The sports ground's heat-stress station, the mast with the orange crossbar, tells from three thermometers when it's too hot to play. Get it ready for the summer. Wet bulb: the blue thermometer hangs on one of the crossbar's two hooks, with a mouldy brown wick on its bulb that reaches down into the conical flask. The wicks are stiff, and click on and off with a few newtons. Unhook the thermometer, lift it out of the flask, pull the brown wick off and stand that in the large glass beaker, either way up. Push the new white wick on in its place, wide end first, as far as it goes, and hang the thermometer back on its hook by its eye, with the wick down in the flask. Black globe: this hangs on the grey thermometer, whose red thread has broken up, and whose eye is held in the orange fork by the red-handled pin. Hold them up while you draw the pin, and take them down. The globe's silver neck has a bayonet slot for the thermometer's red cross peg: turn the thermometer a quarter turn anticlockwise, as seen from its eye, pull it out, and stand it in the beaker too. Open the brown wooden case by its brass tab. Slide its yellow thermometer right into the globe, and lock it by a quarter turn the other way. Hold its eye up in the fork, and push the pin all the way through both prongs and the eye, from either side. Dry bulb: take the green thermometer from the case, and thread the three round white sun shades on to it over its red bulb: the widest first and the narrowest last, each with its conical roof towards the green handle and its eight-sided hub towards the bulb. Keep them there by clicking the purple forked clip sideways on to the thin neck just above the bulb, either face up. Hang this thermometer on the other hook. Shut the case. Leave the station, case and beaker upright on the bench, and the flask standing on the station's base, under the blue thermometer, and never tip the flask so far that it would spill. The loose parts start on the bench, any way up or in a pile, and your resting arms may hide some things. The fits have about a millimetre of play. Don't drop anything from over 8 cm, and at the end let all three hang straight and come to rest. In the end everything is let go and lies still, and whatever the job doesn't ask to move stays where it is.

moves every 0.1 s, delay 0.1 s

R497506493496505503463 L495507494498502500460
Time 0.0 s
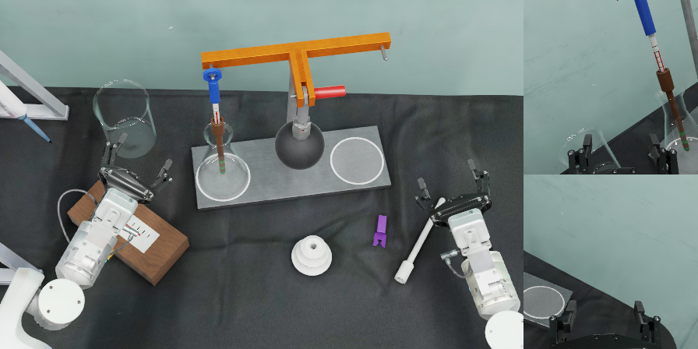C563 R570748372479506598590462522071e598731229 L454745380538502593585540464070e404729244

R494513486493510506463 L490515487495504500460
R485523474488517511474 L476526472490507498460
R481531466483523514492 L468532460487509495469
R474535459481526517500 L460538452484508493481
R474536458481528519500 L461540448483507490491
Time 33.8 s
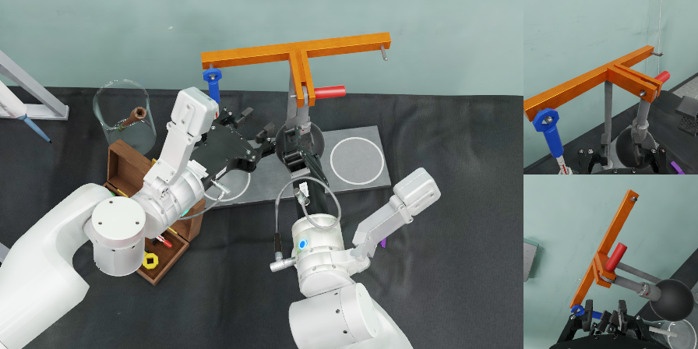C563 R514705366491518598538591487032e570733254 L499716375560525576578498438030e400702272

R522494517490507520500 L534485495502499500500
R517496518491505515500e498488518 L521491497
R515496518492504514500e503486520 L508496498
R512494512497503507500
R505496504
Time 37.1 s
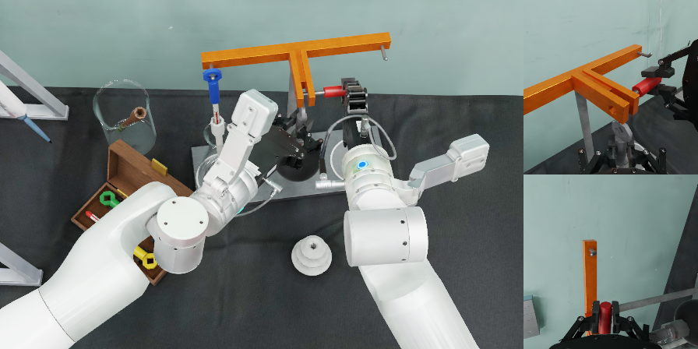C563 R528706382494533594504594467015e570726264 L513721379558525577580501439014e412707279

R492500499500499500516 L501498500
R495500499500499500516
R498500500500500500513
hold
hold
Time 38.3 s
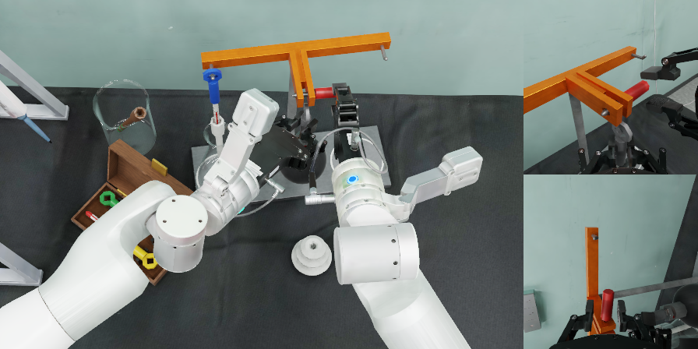C563 R525703375494533594504594467029e573727262 L515721377562525574577497436014e412707279

R507506486510492489512e530508475 L505505491486511493490
R512515483514489484509 L505507488480516492490
R513518480518487481500 L505508485474521491490
R516523475521485477500 L498505492474524497490
R518526472522484473500 L495503497476525502490
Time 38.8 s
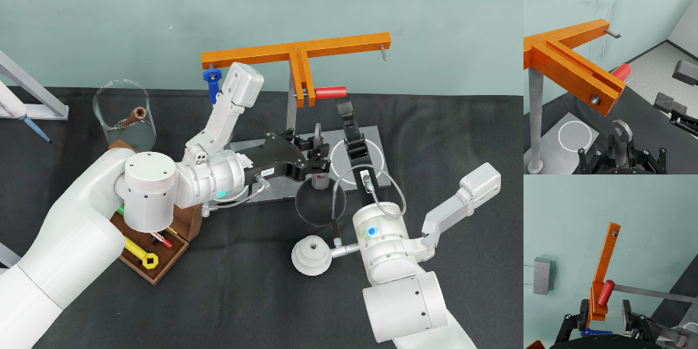C563 R528704367481508598530595497042e589729248 L520724369585536539551462423014e414702282

R519528471523484472500 L497492498486524508490
R519527472523483472500 L503483494496523512490
R520529473523483472500 L522470481512519507490
R520527473524483472500 L538462471524514500490
R519524477521486475500 L536469467521510496490
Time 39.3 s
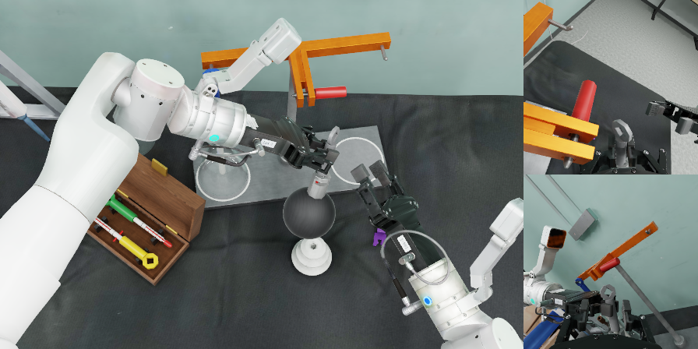C563 R536713351444478580561555557042e610719230 L527715360587549502521467408014e427685293

R518520481518488479500 L526478474515506496490
R513514485515490483500 L519485480513504496490
R512512489512492486500 L521485480514504496490e494511496
R507506494507496493500 L512492487508502497490e497510497
R504502500502499498500 L504497494
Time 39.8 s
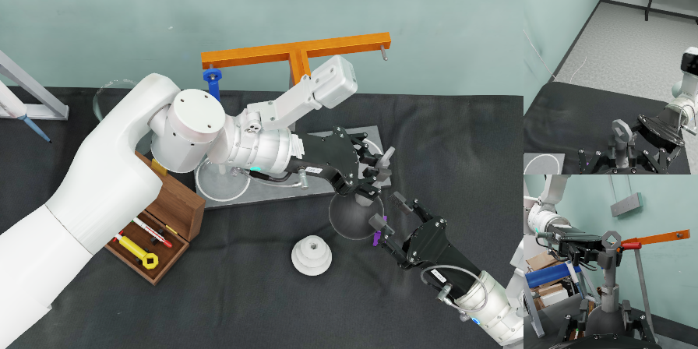C563 R541720344427477564560521577042e615714229 L539706350591542506511490401014e423687292

L498501500
L498501501
hold
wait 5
R493499508
R485498516500500499500
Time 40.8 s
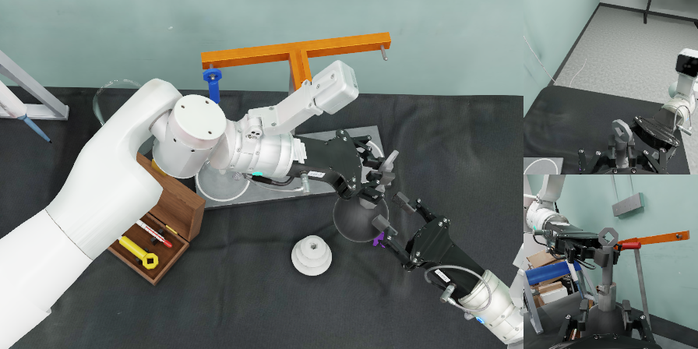C563 R541720344426478563560521577042e615714230 L538706350591542506512489401013e422688292

R484495516
R487493513
R494496507501501500470
R498498503501501500470
R501499501500500500479
